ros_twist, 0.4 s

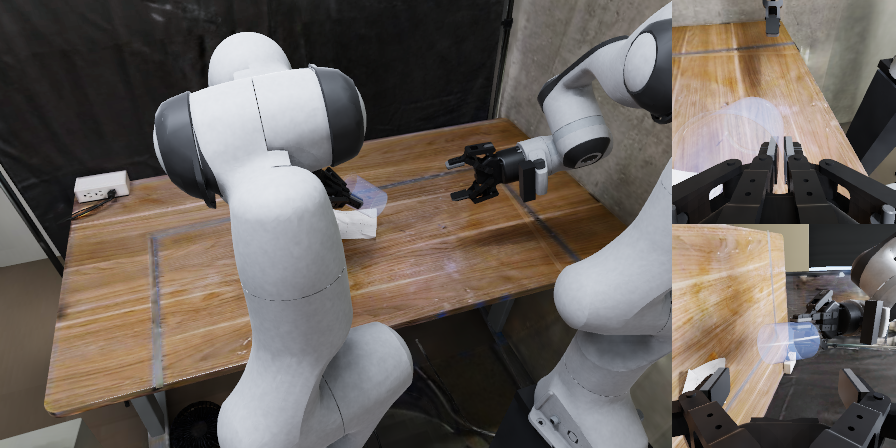R 448 -188 254, 22 93 -28, 7 27 96, 85. L 487 27 222, -23 -79 -56, -97 25 3, 5. Camera -295 328 912, 70 -23 -67, -31 -95 0

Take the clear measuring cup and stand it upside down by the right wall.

right_twist: {linear: {x: 0.015, y: 0.045, z: 0.000}, angular: {x: 0.70, y: -0.08, z: -0.11}}
right_gripper: {position: 0.085}
left_twist: {linear: {x: -0.038, y: -0.102, z: 0.058}, angular: {x: -0.58, y: 0.17, z: 0.00}}
left_gripper: {position: 0.000}
